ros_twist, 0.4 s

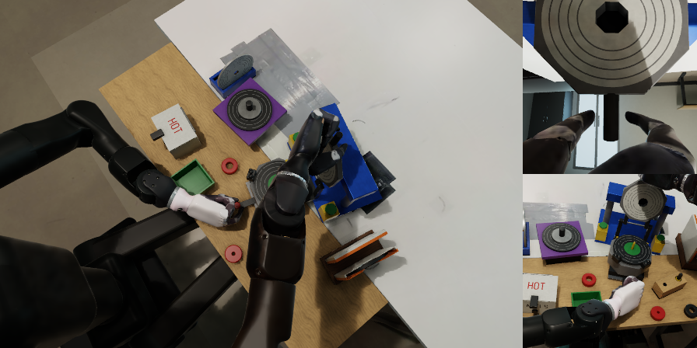R 654 -47 279, 80 -14 -58, 17 99 -1, 27, tips -19 83 181, -20 129 191, -27 87 128, -44 92 126, -64 97 121. L 431 -4 25, 87 3 -50, 3 -100 -1, 16, tips -2 107 162, -4 149 168, 13 111 115, 30 104 112, 46 110 111. Camera 399 -187 917, 13 24 -96, 85 -52 -1

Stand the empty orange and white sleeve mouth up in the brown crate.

right_twist: {linear: {x: -0.061, y: 0.016, z: 0.037}, angular: {x: 0.00, y: 0.00, z: 0.00}}
right_gripper: {position: 0.034}
right_thumb: {thumb_x: 0.000, thumb_y: 0.000, thumb_z: 0.000}
right_index: {index_x: 0.000, index_y: 0.000, index_z: 0.000}
right_middle: {middle_x: 0.000, middle_y: 0.000, middle_z: 0.000}
right_ring: {ring_x: 0.000, ring_y: 0.000, ring_z: 0.000}
right_little: {little_x: 0.000, little_y: 0.000, little_z: 0.000}
left_twist: {linear: {x: -0.006, y: -0.001, z: 0.004}, angular: {x: -0.01, y: -0.01, z: 0.02}}
left_gripper: {position: 0.036}
left_thumb: {thumb_x: 0.000, thumb_y: -0.012, thumb_z: 0.003}
left_index: {index_x: 0.000, index_y: 0.016, index_z: 0.002}
left_middle: {middle_x: 0.000, middle_y: 0.000, middle_z: 0.000}
left_ring: {ring_x: 0.000, ring_y: 0.000, ring_z: 0.000}
left_little: {little_x: 0.000, little_y: 0.000, little_z: 0.000}
